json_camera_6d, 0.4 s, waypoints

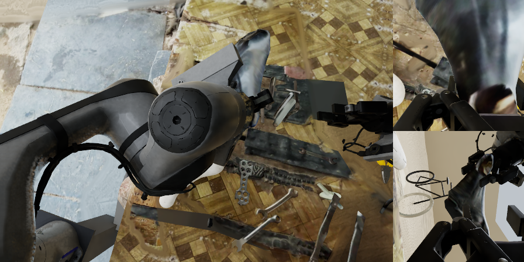R 322 -44 579, -99 -8 -11, 13 -24 -96, 53. L 120 -51 557, 41 -12 91, 82 -38 -42, 69. Camera 819, 0 -23 -97
{"right": {"position": [0.322, -0.044, 0.579], "rotation": [-0.052, 0.968, -0.247, 0.125, -0.239, -0.963], "gripper": 0.053}, "left": {"position": [0.120, -0.051, 0.557], "rotation": [-0.395, -0.917, 0.061, 0.823, -0.382, -0.420], "gripper": 0.069}}

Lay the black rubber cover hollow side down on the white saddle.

{"right": {"position": [0.358, 0.012, 0.569], "rotation": [0.091, 0.939, -0.331, -0.217, -0.305, -0.927], "gripper": 0.053}, "left": {"position": [0.071, 0.010, 0.557], "rotation": [-0.257, -0.965, -0.044, 0.869, -0.211, -0.447], "gripper": 0.029}}
